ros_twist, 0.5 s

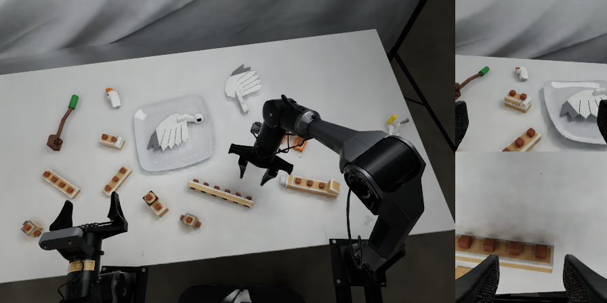R 235 -68 73, -33 30 -90, -43 -89 -14, 51. L 180 306 193, 99 4 -16, 4 -100 4, 100. Camera -20 -13 840, 40 1 -92, -11 -99 -6

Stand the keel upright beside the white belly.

right_twist: {linear: {x: -0.012, y: 0.006, z: -0.007}, angular: {x: -0.07, y: 0.06, z: -0.06}}
right_gripper: {position: 0.052}
left_twist: {linear: {x: 0.000, y: 0.000, z: 0.000}, angular: {x: 0.00, y: 0.00, z: 0.00}}
left_gripper: {position: 0.100}
